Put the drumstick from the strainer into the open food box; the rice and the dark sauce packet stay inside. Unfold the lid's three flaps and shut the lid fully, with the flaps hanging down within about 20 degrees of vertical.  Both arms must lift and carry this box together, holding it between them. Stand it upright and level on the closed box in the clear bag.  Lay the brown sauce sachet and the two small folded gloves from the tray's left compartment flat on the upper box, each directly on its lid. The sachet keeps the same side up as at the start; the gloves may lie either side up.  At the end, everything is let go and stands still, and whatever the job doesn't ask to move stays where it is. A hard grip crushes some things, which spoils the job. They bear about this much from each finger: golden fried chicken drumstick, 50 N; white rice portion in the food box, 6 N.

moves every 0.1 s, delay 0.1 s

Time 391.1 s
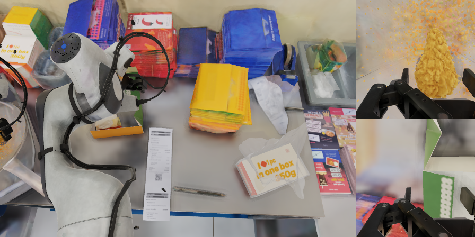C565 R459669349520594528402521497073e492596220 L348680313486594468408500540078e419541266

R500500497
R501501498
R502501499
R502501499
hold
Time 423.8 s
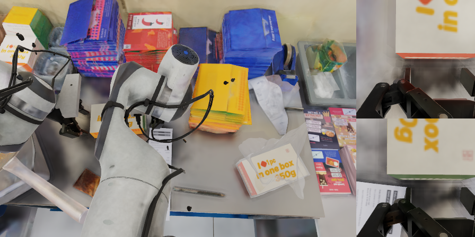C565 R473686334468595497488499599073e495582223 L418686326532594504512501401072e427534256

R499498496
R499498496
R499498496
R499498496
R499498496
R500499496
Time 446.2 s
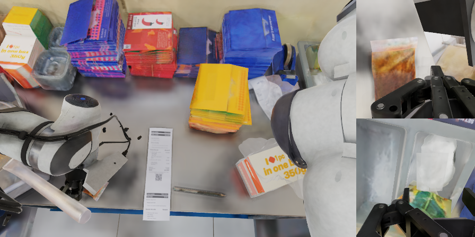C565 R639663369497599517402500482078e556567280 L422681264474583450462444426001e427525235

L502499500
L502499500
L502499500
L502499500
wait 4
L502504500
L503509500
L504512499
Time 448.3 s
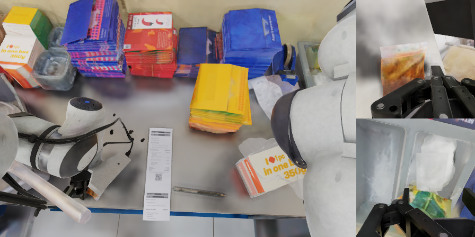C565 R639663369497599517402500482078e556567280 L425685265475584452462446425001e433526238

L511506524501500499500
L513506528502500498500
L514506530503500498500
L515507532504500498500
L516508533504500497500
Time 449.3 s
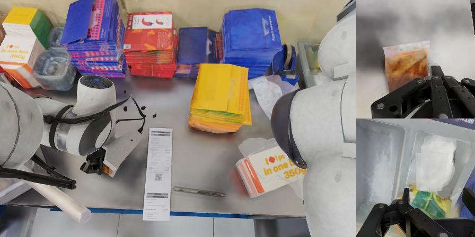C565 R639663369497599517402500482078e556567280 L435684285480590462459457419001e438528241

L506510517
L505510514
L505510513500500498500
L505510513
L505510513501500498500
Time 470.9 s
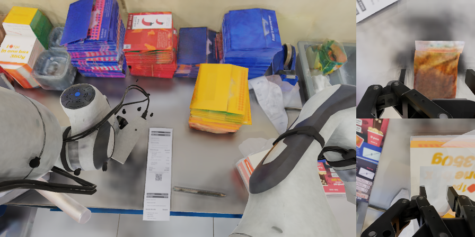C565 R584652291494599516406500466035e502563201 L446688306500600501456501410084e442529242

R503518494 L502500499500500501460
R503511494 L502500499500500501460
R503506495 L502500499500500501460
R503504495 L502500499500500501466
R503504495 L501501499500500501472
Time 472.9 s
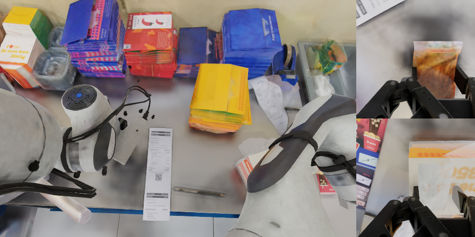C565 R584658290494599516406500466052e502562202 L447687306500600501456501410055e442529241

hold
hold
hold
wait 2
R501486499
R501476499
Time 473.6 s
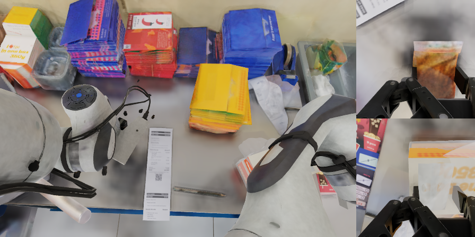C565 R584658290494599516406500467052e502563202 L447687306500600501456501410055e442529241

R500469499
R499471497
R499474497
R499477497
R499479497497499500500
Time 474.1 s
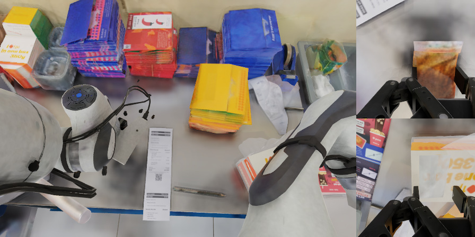C565 R585650290495598519405501467052e501565198 L447687306500600501456501410055e442529241

R499481497497499501500
R500483497497499501500
R500484497497499500500
R500485497496500500500e498503505
R500485497496500500500e497504506
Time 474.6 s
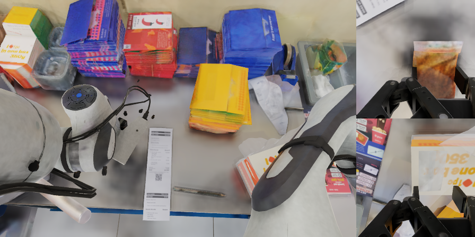C565 R585645290495598519406501467052e501566197 L447687306500600501456501410055e442529241

R501487497496500500500
R503489497497500500500
R504491496497500500500
R504493496496500500500
R504494496496500500500
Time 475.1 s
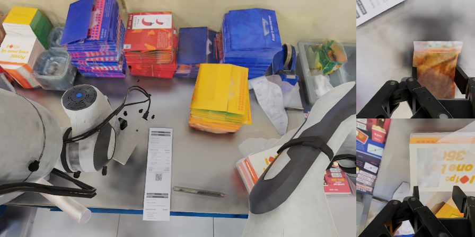C565 R584643291495598519406501467052e500568197 L447687306500600501456501410055e442529241

R504494496496500500500
R503494498
R503496500
R502498501
hold
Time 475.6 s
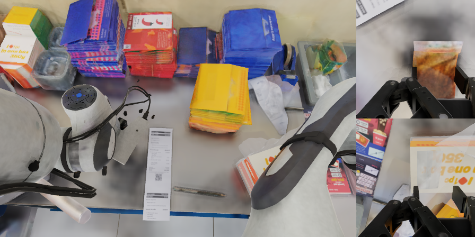C565 R585641289495599516406500467052e500567198 L447687306500600501456501410055e442529241

hold
R499502500
R499502499
R499502499
R499502499
R499502499
R499502499
R499502499
R499502499
R499502499
R499501500
hold
R514498500 L499491500
R529496500 L499480500
R543493501 L501471499
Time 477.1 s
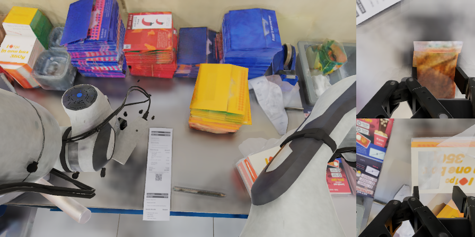C565 R586641289495599515406501467052e500567200 L446687306498600502455500411055e441529241

R542493503 L507470498499499497490
R544491506501501503500 L516467497499499494490
R545490508501500503500 L520466496499500494490
R548488510501500503500 L522464497499500495490
R540489510501500503500 L520468498499500495490
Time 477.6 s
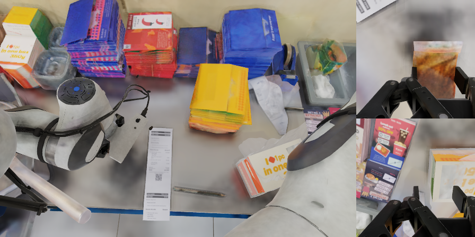C565 R600640287497599515406502466052e503562212 L446679306496600502454500411055e431525235

R542489510502500503500 L528472497499502496490
R544489510502500503500 L535476497499504496490
R549488510e544456535 L542478496499506498490
R542490509e541461528 L538482497499506499490
R543489510502500503500 L540481499499506500490
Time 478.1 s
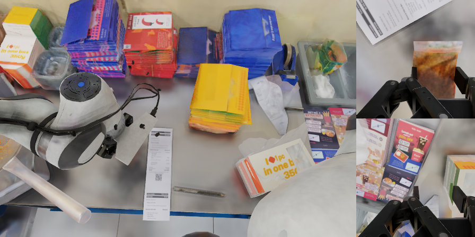C565 R615637286497599514406502466052e511552225 L455672303499600502450501413055e421523231

R545489510502500503500 L542479501499507500490
R550488510 L546477502499507500490
R544490510502500502500 L541478504499506499490
R545490510502500503500e552467518 L543478503499506499490
R547491510e555467514 L545478501499506499490
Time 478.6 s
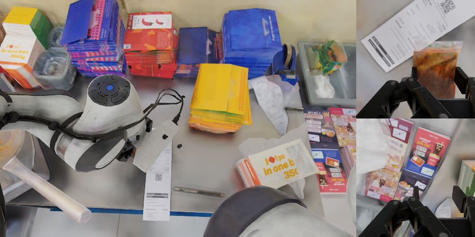C565 R630634286496599515406501467052e524543233 L468669300499600502442501419055e423523229

R551491510 L550477499499506499490
R544492511502500502500 L545479499498504499490
R546492511502500502500 L546479499498504499490
R548491511 L547480500498505499490
R552490511 L550479499498506499490
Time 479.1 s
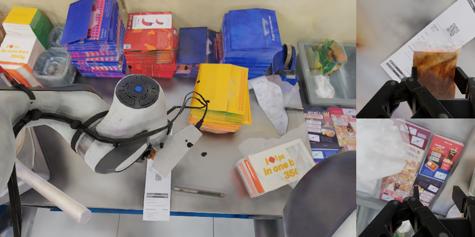C565 R645631285495599514406500467052e539535237 L481665298499600503435502424055e425523229

R545491511503500502500e556478498 L544482500498505500490
R546491511503500502500e560478493 L545484500498506500490
R548491511504500502500 L547485501498506501490
R553490512504500502500 L552485500498508501490
R545492513504501502500 L546487501497507501490
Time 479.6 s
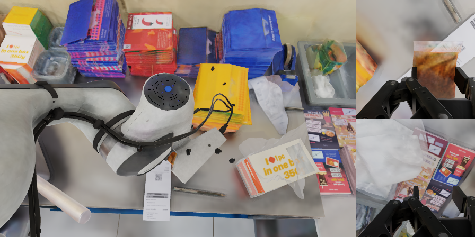C565 R660628284496599513406501465052e554529237 L495660295501600503429503429055e428523228

R532493513504502502500 L548486500497508501490
R519495513504502502500 L550486500497508501490
R511496511503503501500 L555484499498509501490
R507496510501503500500 L547487499498508501490
R507496508 L548487498498508501490
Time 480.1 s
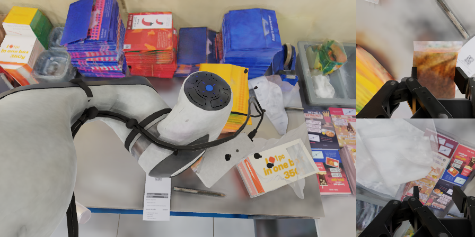C565 R668627285494599515406499465052e566526234 L509656293500600503423502436055e435524227

R507496508 L550487497497508500490
R507497506 L555485496497509500490
R506498504 L547487497497508500490
R503500502 L549487496497508500490
L552487495496509500490
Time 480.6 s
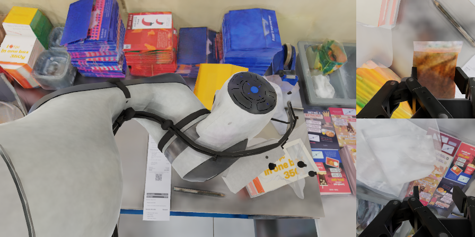C565 R669626287495599515406500467052e566526235 L521652291500600504418502442055e441525226

L557485494496510500490
L549488495496508500490
L551488494496508500490
L553488493496509500490
L557486491496510500490
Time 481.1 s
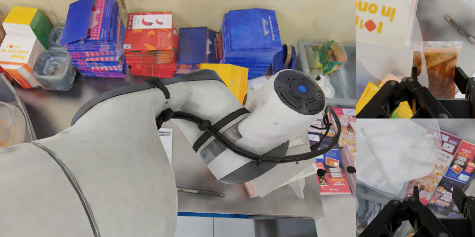C565 R670627287494599516406500467052e568526234 L536648289500600504413502450055e449528226

L549488492496508500490
L551489491496509500490e529515508
L550490491496509500490e529516509
L550490492496509500490
L545491495496508500490
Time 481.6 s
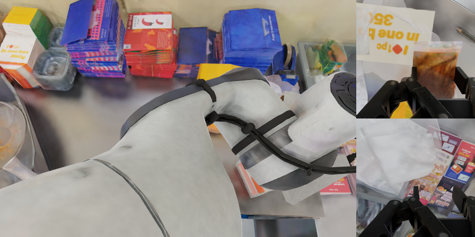C565 R670627287494599516406500467052e568526234 L550644286500600504409502459055e457531226

L535493497496506500490
L528501498495505500490
L523506497495505500490
L521509496495504499490
L521509495494504499490
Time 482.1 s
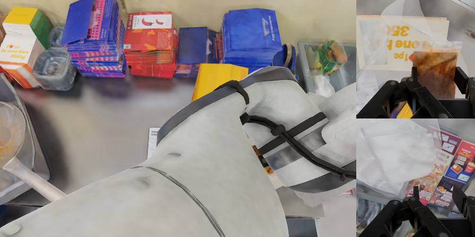C565 R669627287494599516406500467052e568526234 L558644286499600505407501463055e462534227

L521507494494503498490
L521506495495503498490
R500499498 L521506495495503498490
R500499498 L522506495495503498490
R500499498 L521504495495503497490
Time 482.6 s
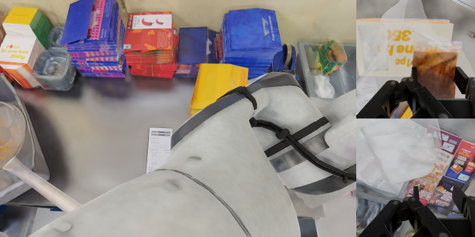C565 R669627287494599516406500467052e568526234 L559647285498600505406500465055e465536227

R500499498 L519502496495503497490
R500499498 L517500496495502497490
L517499497495502497490
L516498496495502497490
L516499496495502497490
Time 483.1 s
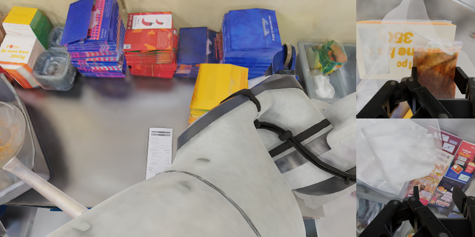C565 R670626287495599516406500467052e567526234 L561648285498600504406499466055e466537227

L514499497496502498490
L509500498
L504500498
R499501499
R499501499 L498499498
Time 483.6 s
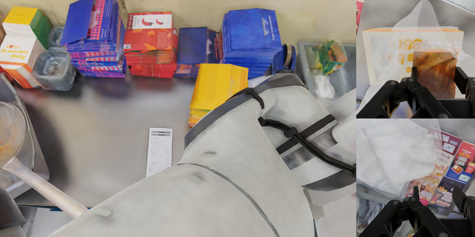C565 R670626287495599516406500467052e567526234 L565648284500600501405500467055e468539229

L497499499
L497499499
L498499499
L498499500
L498499500
L498499500
L498499500
L498499499
L498499499
L498499499
L498499499
L498499499
L498499499
L498499499
L498500499
L498500499
hold
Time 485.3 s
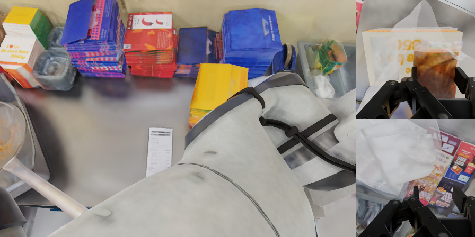C565 R669626287494599516406500467052e567526234 L565648284500600500405500467055e468539229

hold
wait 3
L500510501
L500521501
L500527502
L503530503
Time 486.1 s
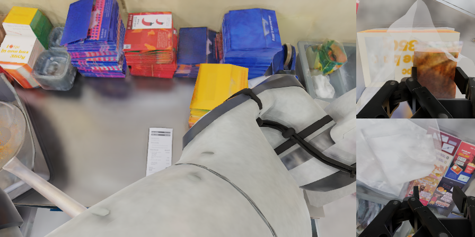C565 R669626287494599516406500467052e567526234 L563650283499600500406499467055e468539229

L506530503
L508528503
L509520503
L509514502
L509509502500499498518
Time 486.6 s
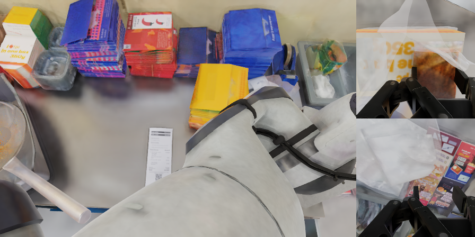C565 R669626287494599516406500467052e567526234 L562658284498600500406498467055e470540229

L509506502500500498518
L509506502501500498518
L509506502501500498510
L508506502
L506506501
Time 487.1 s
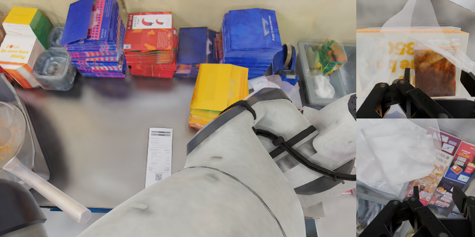C565 R669626287494599516406500467052e567526234 L563658284500600500406500467073e471541229

L504504501
L503501501
L503499501
L502497501
L501498501
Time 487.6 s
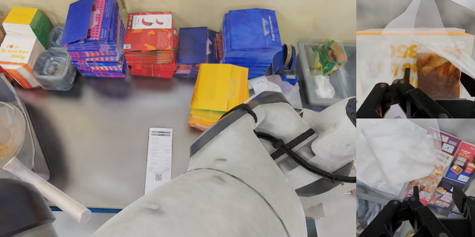C565 R669626287494599516406500467052e567526234 L564660284500600501406500467073e472541229

hold
hold
L499483500
L499465500
L494450501
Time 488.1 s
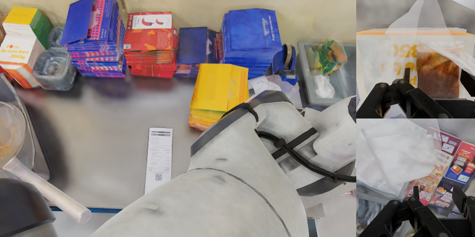C565 R669626287495599516406500467052e567526234 L565658284501600501406501467073e471541229

L487439502
L470447506
L456459510
L448473511
L440483511501500503500
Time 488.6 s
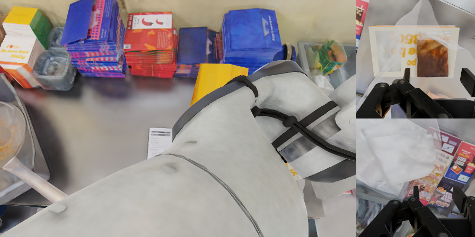C565 R669626287494599516406500467052e567526234 L563641286503600499406502466073e464536229

L437487509501501503500
L435487508501501503500
L446489504
L446488504
L446488504
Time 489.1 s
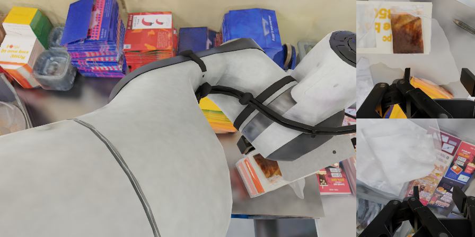C565 R669626287494599516406500467052e567526234 L547637292501600499406501466073e454530229

L442487506
L449489504
L448488504
L446488504
L443488505
